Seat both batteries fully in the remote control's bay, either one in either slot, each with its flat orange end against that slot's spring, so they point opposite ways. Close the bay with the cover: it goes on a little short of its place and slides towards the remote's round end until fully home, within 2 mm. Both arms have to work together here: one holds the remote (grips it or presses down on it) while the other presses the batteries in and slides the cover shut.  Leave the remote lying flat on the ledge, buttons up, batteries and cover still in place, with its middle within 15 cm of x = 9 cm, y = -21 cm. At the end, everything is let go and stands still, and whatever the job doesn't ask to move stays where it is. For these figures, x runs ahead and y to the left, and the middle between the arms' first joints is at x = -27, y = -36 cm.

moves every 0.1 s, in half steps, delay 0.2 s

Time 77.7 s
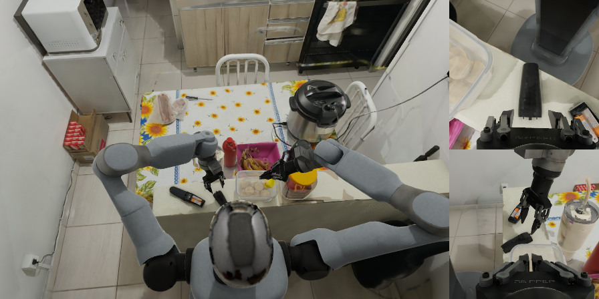C559 R533758369426567501502500600005e636673300 L489795370515596477415500448053e414675345

L505514491
L505514489
L503514492
L502514496
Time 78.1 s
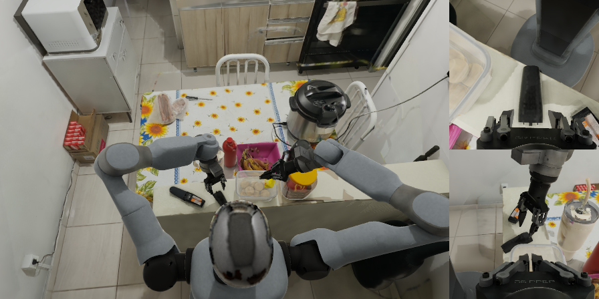C559 R533758369426567501502500600005e636673300 L490797369515596476415500448053e414676346

L502514496
L502510496
L502510496
L502510498
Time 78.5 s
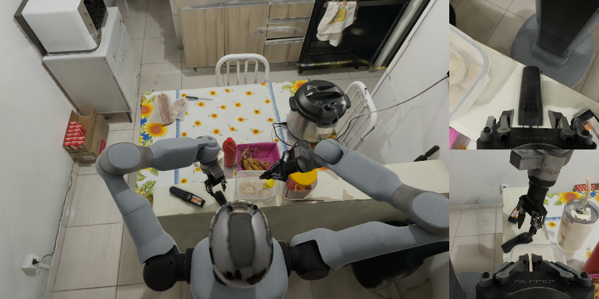C559 R533758369426567501502500600005e636673300 L490799368515596476415500448053e415677347

L502512498
L500510498
L500508498
L500510500
